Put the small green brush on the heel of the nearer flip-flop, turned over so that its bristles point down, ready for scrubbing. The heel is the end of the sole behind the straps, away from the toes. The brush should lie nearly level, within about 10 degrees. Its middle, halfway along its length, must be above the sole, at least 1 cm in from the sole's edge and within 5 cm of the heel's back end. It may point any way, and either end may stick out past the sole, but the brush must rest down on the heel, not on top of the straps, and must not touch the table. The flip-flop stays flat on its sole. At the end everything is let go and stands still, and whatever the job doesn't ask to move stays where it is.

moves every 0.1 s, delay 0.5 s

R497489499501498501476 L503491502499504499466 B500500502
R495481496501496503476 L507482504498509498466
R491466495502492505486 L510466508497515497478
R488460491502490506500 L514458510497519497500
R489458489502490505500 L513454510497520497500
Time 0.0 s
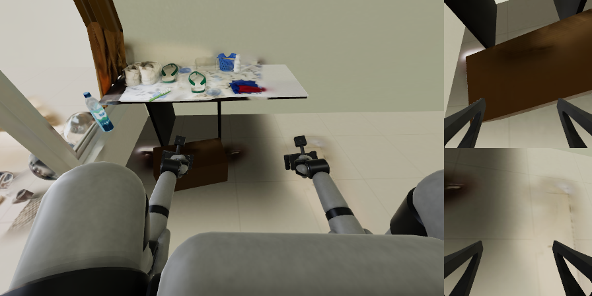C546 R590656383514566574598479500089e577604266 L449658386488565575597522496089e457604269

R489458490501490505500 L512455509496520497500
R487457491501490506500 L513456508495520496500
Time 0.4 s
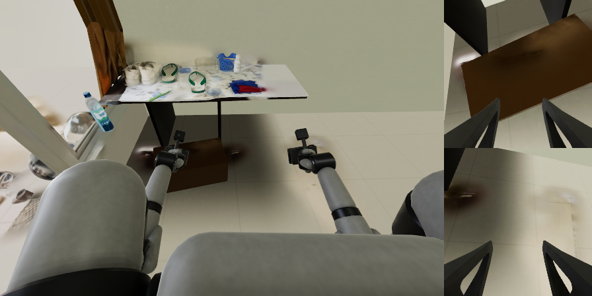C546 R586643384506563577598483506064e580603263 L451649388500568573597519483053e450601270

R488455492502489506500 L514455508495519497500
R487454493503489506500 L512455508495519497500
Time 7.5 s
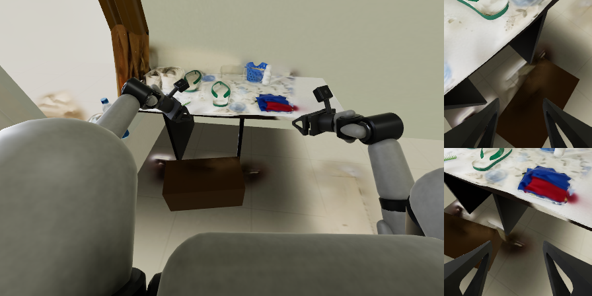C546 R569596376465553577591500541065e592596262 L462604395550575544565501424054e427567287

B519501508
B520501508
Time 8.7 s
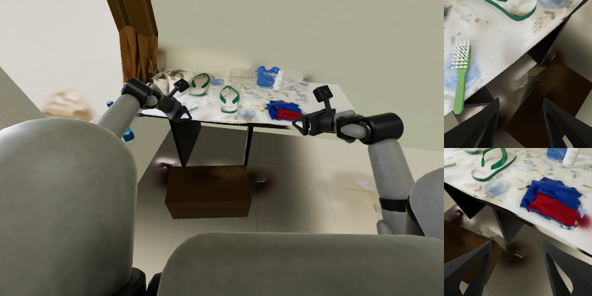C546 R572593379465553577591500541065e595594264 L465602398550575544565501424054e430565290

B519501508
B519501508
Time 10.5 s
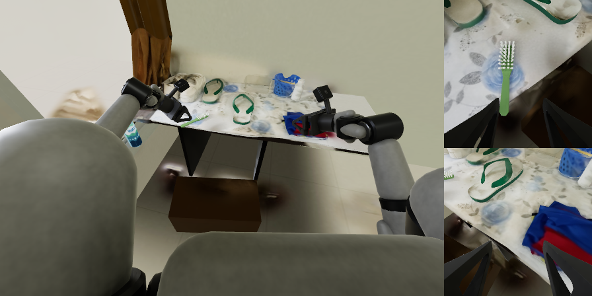C546 R572596378465553577591500541065e595597264 L464604397550575544565501424054e430568289

hold
L499502502500501499491
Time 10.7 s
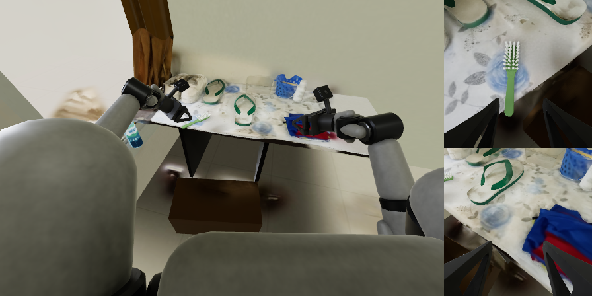C546 R571596377465553577591500541065e594597262 L464605395550575544565501424054e429568288

L498504503500501499491
L497505503500500499494
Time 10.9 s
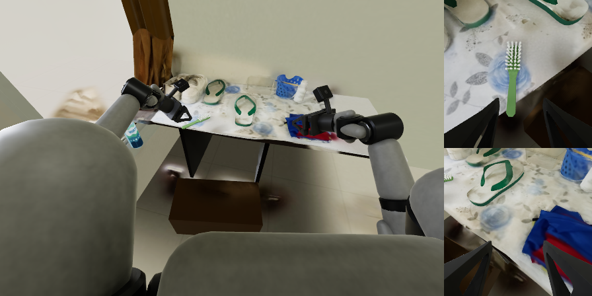C546 R569596376465553577591500541065e591596261 L461604395550575544565501424054e427567287

L499504504500501500500
L498505505500501499500
L498504504
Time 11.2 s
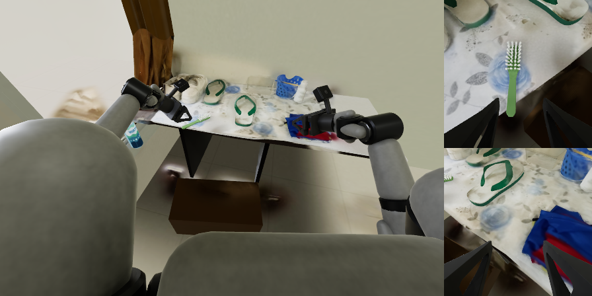C546 R569596376465553577591500541065e591596261 L461604395551575543564501423052e427567287

L499503504500502499500
L499503504
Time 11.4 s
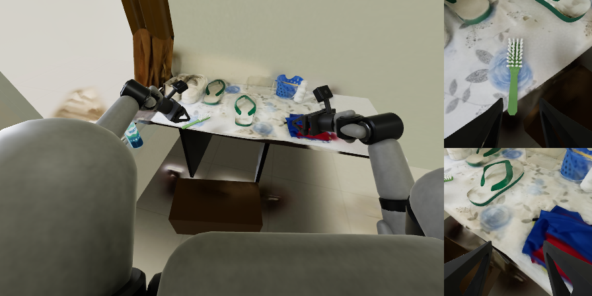C546 R569596376465553577591500541065e591596261 L460606395551575543564500424045e427567287

L499504503499501500500
L501505502
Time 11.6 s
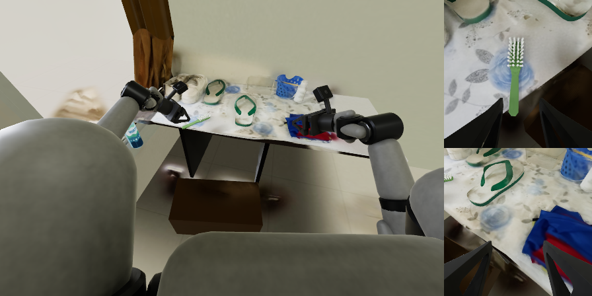C546 R569596376465553577591500541065e591596261 L460607396551575543564500423045e427568287

L501505503500502499500
L500504503
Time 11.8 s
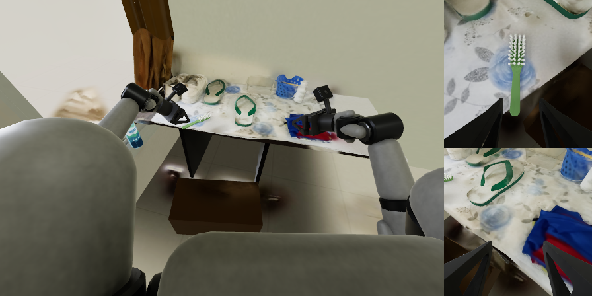C546 R569596376465553577591500541065e591596261 L459608396552574542564499423045e428568288

L500505502
L500505502
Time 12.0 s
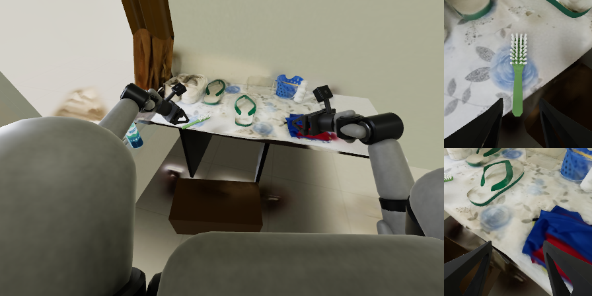C546 R569596376465553577591500541065e591596261 L458609397553574541563498422045e428567288

L500506502
L500506502
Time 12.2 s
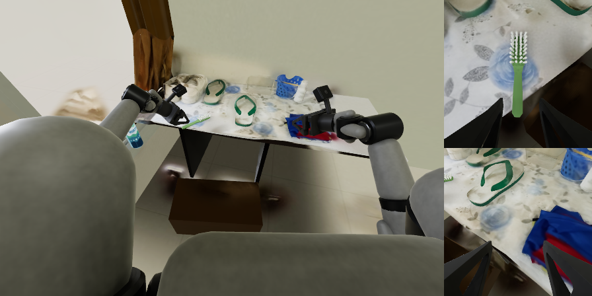C546 R569596376465553577591500541065e591596261 L459611397553574540562498422045e429567289

L501506502
L501506501
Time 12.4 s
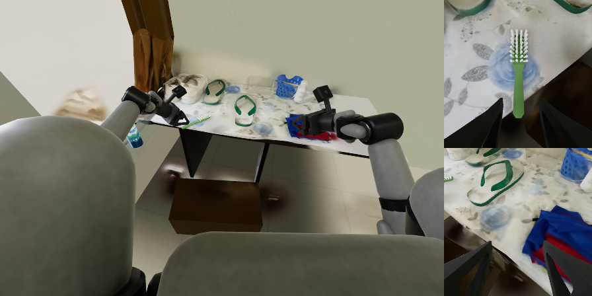C546 R569596376465553577591500541065e591596261 L458612397554574540562497422045e429568289

L500507501
L500508501
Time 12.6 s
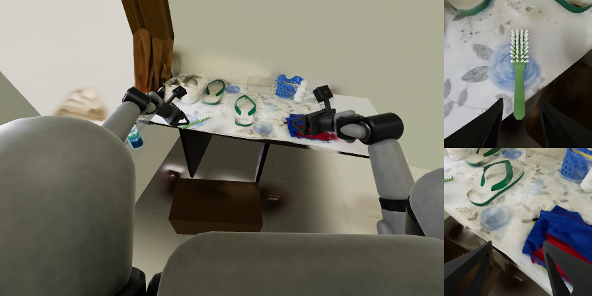C546 R569596376465553577591500541065e591596261 L458613398554574540562497421045e430568290

L500507500
L501506500
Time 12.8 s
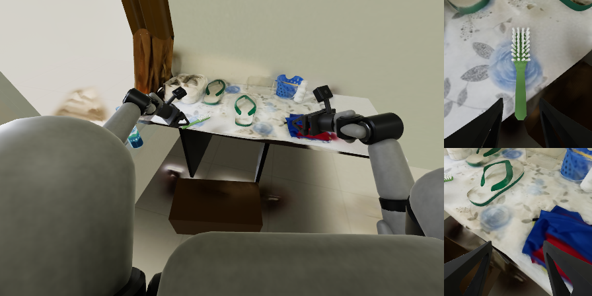C546 R569596376465553577591500541065e591596261 L458614398554574540562498421045e430568290

L501506501
L500506501
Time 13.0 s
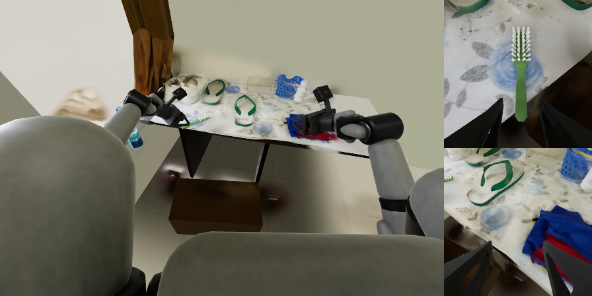C546 R569596376465553577591500541065e591596261 L458614398554574540562498421045e431568290

L500506500
L500506500
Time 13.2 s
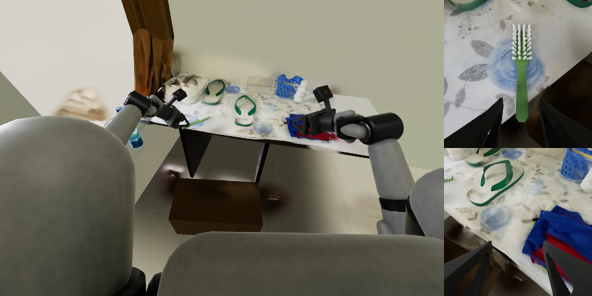C546 R569596376465553577591500541065e591596261 L458616398554574540562497421045e431569290

L501506500
L501507500
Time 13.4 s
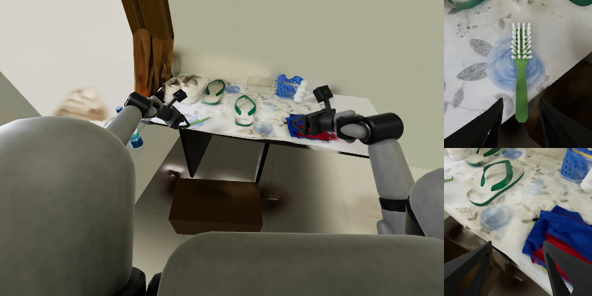C546 R569596376465553577591500541065e591596261 L458616398554574540561497421045e431569290

L500506500
L500506500
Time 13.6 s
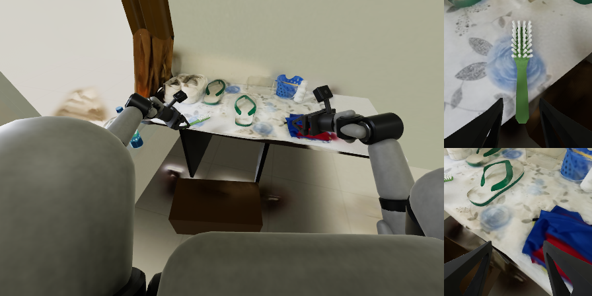C546 R569596376465553577591500541065e591596261 L458617398554574540561497421045e432569290

L500507501
L500500500
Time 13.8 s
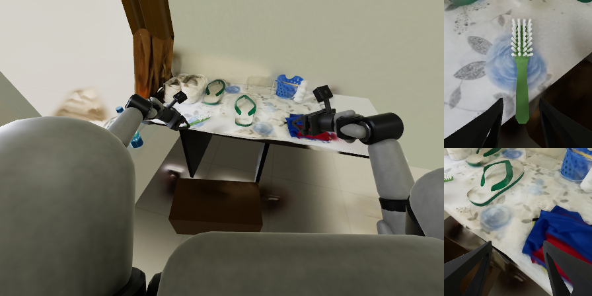C546 R569596376465553577591500541065e591596261 L458618398554574540561497421045e432570290

L500500500
hold
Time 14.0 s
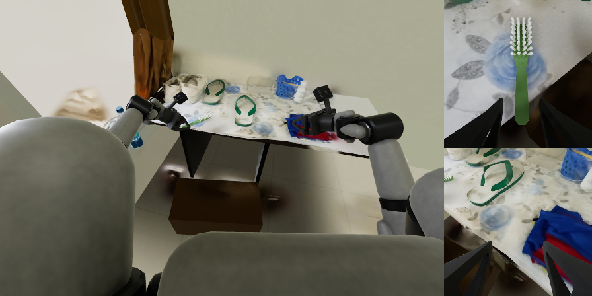C546 R569596376465553577591500541065e591596261 L458619398555574540561497421045e432570290

hold
hold
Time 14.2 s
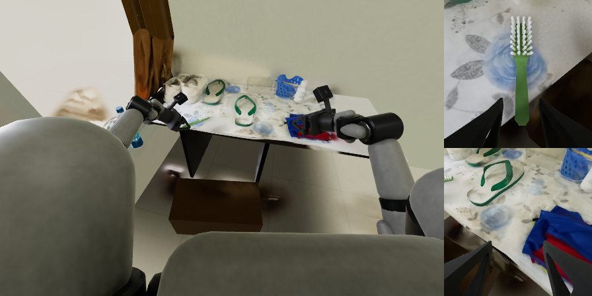C546 R569596376465553577591500541065e591596261 L458619398555574540561497421045e432570290

L500501500500501500460
L500501500500500500460
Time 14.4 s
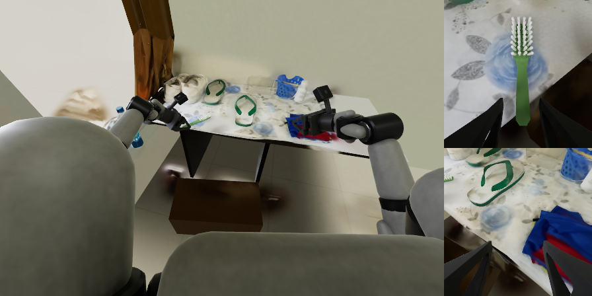C546 R569596376465553577591500541065e591596261 L459619398555574540561498421044e432570290

L499501500500500500469
L500500500500500500485
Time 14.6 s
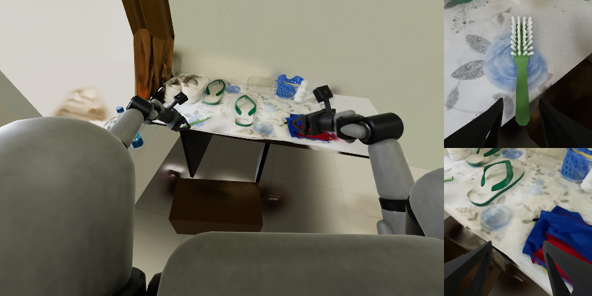C546 R569596376465553577591500541065e591596261 L459619398555574540561497421044e432570290

L500500500500500500485
L500500500500500500485
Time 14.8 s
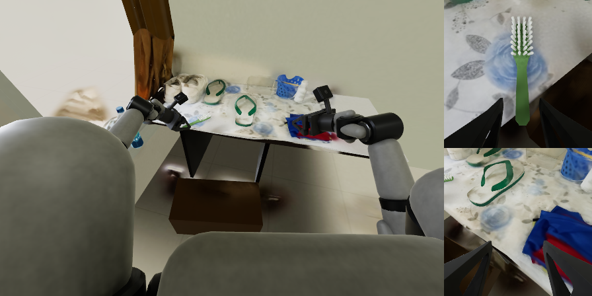C546 R569596376465553577591500541065e591596261 L458619399555574540561497421038e432570290

R498499500500499503500 L502492499
R495499501499499507500 L503483499
